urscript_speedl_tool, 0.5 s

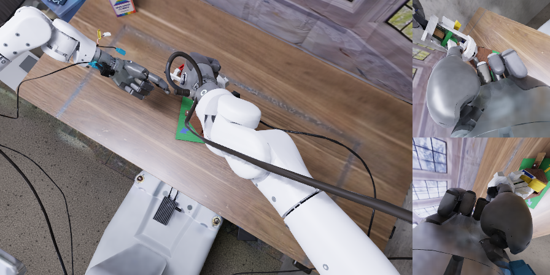R 14 621 287, 49 78 40, 65 -1 -76, 24, tips -35 -150 236, -34 -183 238, -13 -152 139, 9 -147 136, 26 -157 126. L -120 722 314, 84 4 -54, -1 100 6, 37, tips -37 136 239, -37 181 239, -12 143 142, 9 141 144, 23 151 131. Camera 956, 0 97 23, 100 0 0

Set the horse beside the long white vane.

speedl(in_tool([0.001, 0.000, -0.040, 0.00, -0.01, 0.00]), a=5) # right
rq_move(147) # right
set_thumb([-0.006, 0.013, 0.004]) # right
set_index([-0.004, -0.012, 0.003]) # right
set_middle([0.000, 0.000, 0.000]) # right
set_ring([0.000, 0.000, 0.000]) # right
set_little([0.000, 0.000, 0.000]) # right
speedl(in_tool([0.058, 0.053, -0.039, -0.60, 0.19, 0.29]), a=5) # left
rq_move(147) # left
set_thumb([0.000, 0.000, 0.000]) # left
set_index([0.000, 0.000, 0.000]) # left
set_middle([0.000, 0.000, 0.000]) # left
set_ring([0.000, 0.000, 0.000]) # left
set_little([0.000, 0.000, 0.000]) # left
